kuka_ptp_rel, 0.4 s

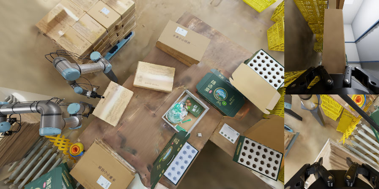R joints -69 -100 103 -100 -89 9, -369 -596 471, -11 -7 -99, 22 -98 5, 87. L joints -27 -51 121 -71 -29 -89, 206 -100 185, 100 5 -1, 1 0 100, 67. Camera 689 -138 1547, -5 16 -99, 95 30 0

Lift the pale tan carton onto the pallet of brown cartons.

R: GRIP(87.1)
L: PTP_REL {A1 2.18, A2 -13.91, A3 4.65, A4 -10.05, A5 0.04, A6 18.98}
L: GRIP(28.7)
